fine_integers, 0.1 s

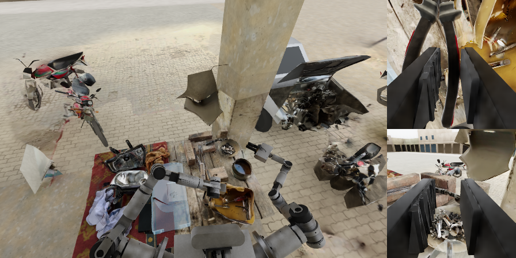R 645 -408 195, 67 74 -5, 75 -67 0, 22. L 315 -68 163, 22 -4 -97, -27 -96 -2, 17. Camera -122 73 1206, 70 -4 -72, -7 -100 -1
64534,-40780,19492,-17700,-7900,-16874,2207,31531,-6808,16292,30794,-4260,3506,1723

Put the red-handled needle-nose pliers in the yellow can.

64566,-40911,19220,-17699,-7925,-16834,2268,29882,-9380,15661,29679,-7850,3190,329
